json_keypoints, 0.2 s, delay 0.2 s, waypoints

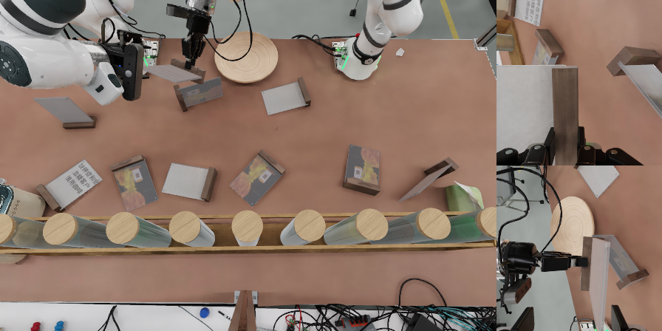R 347 -266 451, -63 29 -72, 68 -23 -69, 75. L 202 -194 272, 63 -29 -72, -66 29 -69, 24. Camera 874 19 1046, -35 0 -94, -1 100 0
{"right": {"points": [423.3, -300.4, 537.3, 315.1, -254.7, 483.9, 379.8, -276.6, 418.2]}, "left": {"points": [127.0, -158.7, 358.2, 187.7, -187.6, 256.4, 216.6, -200.3, 286.7]}}

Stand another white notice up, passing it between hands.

{"right": {"points": [439.9, -295.5, 522.5, 331.9, -248.4, 469.9, 394.3, -275.3, 403.4]}, "left": {"points": [130.0, -158.3, 374.6, 201.1, -189.6, 282.5, 214.0, -195.3, 296.7]}}
